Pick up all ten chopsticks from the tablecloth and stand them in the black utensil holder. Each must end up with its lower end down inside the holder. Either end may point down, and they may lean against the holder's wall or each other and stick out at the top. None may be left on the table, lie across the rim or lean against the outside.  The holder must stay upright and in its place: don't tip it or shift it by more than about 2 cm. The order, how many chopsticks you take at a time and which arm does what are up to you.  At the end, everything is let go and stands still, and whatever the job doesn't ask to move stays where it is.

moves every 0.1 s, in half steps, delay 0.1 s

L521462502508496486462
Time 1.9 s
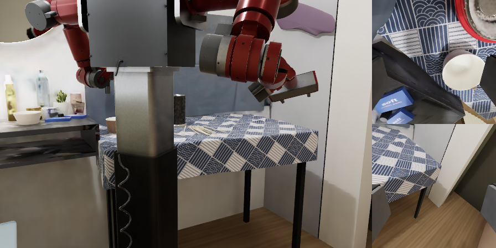C511 R597527515542532585590472466078e535500395 L411532627497600497590501456077e391509589

L542426504516494472462
L552414506520494467479
L552414506518492466500
L537452500508496480500
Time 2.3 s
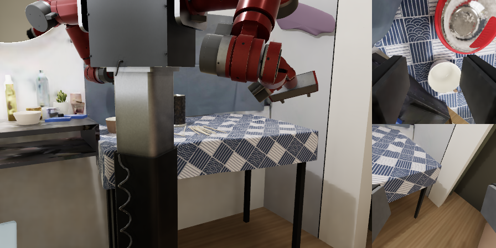C511 R597527515542532585590472466078e535500395 L418517628516598509591489460042e400506589

L519488495500500494500e536486487
Le510496496
hold
hold
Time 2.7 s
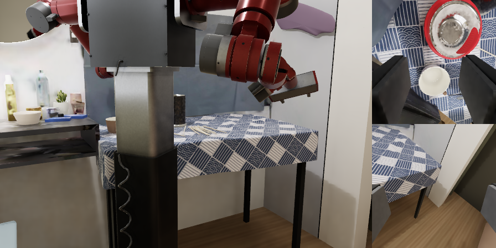C511 R597527515542532585590472466078e535500395 L421514628521597511591485460041e412502585

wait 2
L501500503e501500498
L507502509503498497500e499502497
L515504517506498496500e498506495
L522508524508496497500e497508492
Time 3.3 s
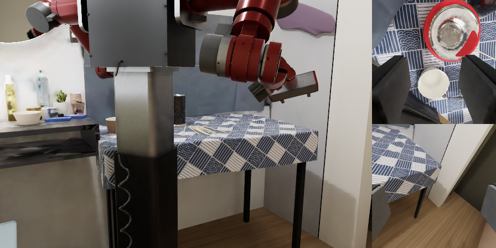C511 R597527515542532585590472466078e535500395 L423514630523596514591484461041e412503585

L530510532511494494500e496512490
L538510535514496493500e496512488
L547510539515496491500e495514487
L552510541513494488500e493514486
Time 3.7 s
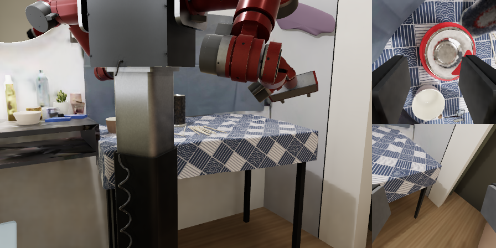C511 R597527515542532585590472466078e535500395 L432516639528592526591482463040e411505582

L557512541516494487500e493516484
L566510540517496485500e492518482
L572510536516496483500e492518482
L575506533515496480500e491518479
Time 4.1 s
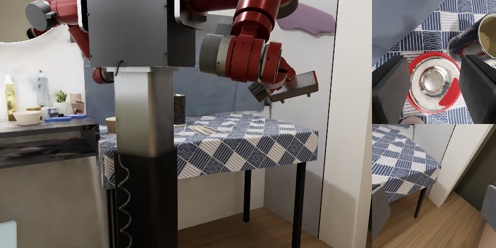C511 R597527515542532585590472466078e535500395 L447517649538584539590476464040e409509579

L581506524514496477500e491518479
L586504518515498474500e491520475
L586502512513500473500e489520474
L587500503510500471500e490518477
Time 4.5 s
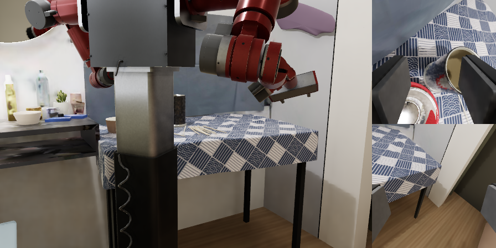C511 R597527515542532585590472466078e535500395 L463516653551571548585464463040e407513574

L587496494508502471500e490516477
L583496487506502470500e490516477
L579492481505502467500e489516474
L574492472504504469500e489516474
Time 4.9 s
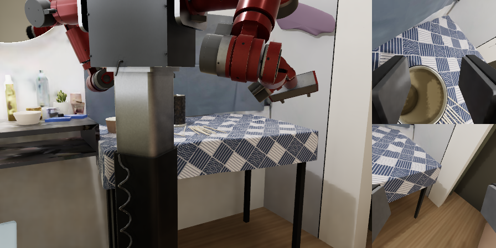C511 R597527515542532585590472466078e535500395 L483514652567552552574446459040e405516569

L569490468501504470500e491514475
L564488466500504470500e492512477
L556488463499506471500e492512477
L548490461497506475500e491510479
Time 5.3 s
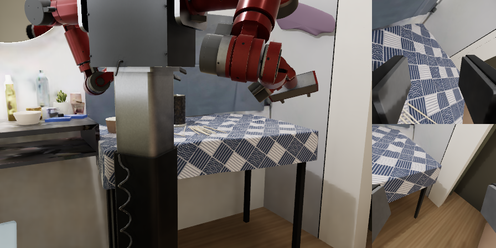C511 R597527515542532585590472466078e535500395 L499510644581531550555429455040e403519564

L540490465496504477500e492508482
L533490466498504480500e494508482
L527492470499504482500e495506485
L521492476497504486500e496504490
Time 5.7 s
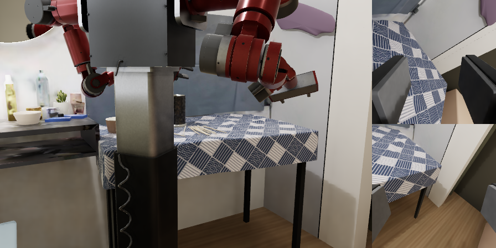C511 R597527515542532585590472466078e535500395 L507506637587517547540420455040e402521560

L513496484497504490500e497502492
L508498490e498502495
L502500496e499502497
hold
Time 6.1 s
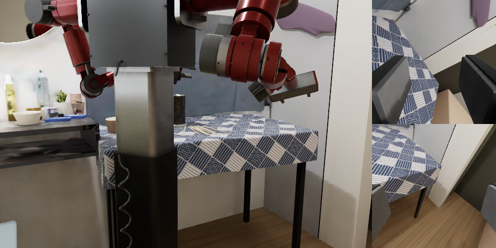C511 R597527515542532585590472466078e535500395 L509506635588514545536418455040e401521559

hold
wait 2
R495502507501500503500e501504503
R482504523506496507500e504512512
R463506548511492515500e508524523
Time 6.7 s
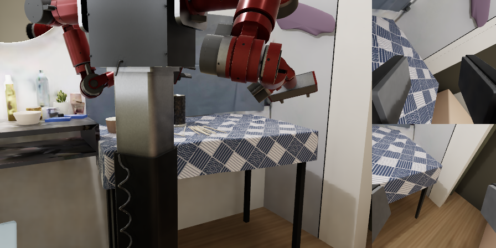C511 R595527517540532586591475467078e535502397 L509506635588514545536418455040e401521559

R444506572513490521500e513538538
R423502594517486527500e516546550
R401498611519480532500e520552562
R377488625521472532500e525556575
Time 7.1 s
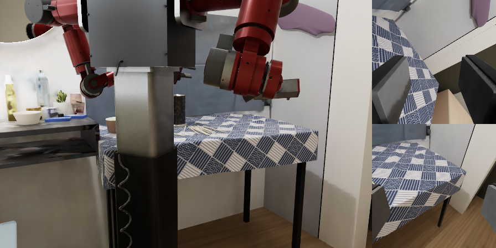C511 R578529536524528593597499476078e539510407 L509506635588514545536418455040e401521559

R355478631519466534500e531556588
R333470628517460533500e533552600
R312460622514456529500e537544610
R297460605508450523500e539536620
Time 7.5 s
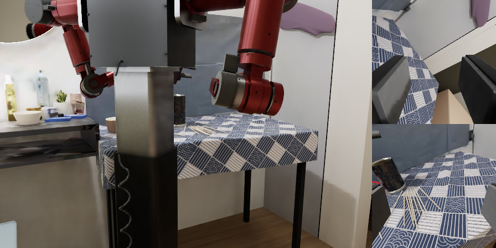C511 R541524564489519598596526506078e546521428 L509506635588514545536418455040e401521559

R287464581507446516500e541524627
R288474558501444509500e542512630
R296494533494444500500e540498633
R316514511491448490500e540484633
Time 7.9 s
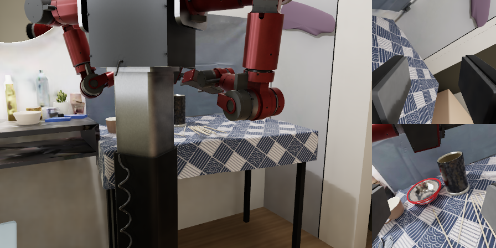C511 R499520576452517586585534540078e553524451 L509506635588514545536418455040e401521559

R344542495488452482500e538472628
R382566488485456474500e533460624
R420584489484462465500e529450618
R459594494484472461500e527442608
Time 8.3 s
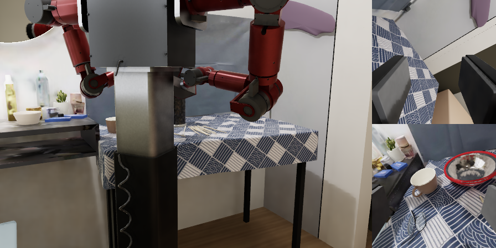C511 R466536573428539558569529566078e562516481 L509506635588514545536418455040e401521559

R498598504484480459500e523436596
R533596516487486458500e520436584
R558586526489494459500e515436573
R575570533492498462500e512438561
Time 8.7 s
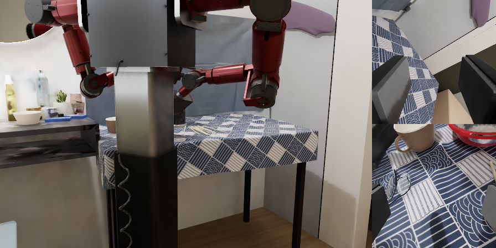C511 R469555574437564545568518571078e565505498 L509506635588514545536418455040e401521559

R582554538495502465500e507444551
R579540539495504470500e505450541
R568524534497504475500e502458531
R551512528501504483500e502470520
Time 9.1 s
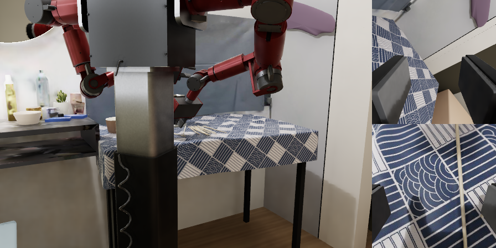C511 R488567582458580542573503568078e567493509 L509506635588514545536418455040e401521559

R530506517499502491500e502484512
R512502507e500494504
hold
hold
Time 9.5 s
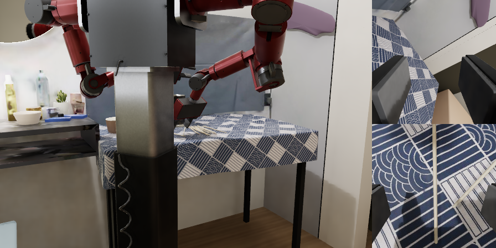C511 R492568584461582542574500568078e567490511 L509506635588514545536418455040e401521559

hold
hold
R500502500500500500460
R500504500500500500460
R497504501500500500460
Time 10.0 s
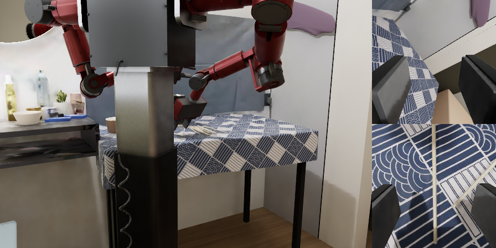C511 R492568584461582542574500568051e567490511 L509506635588514545536418455040e401521559

R497504501500500500474
R498506499500500500489
R498506499
R497504501
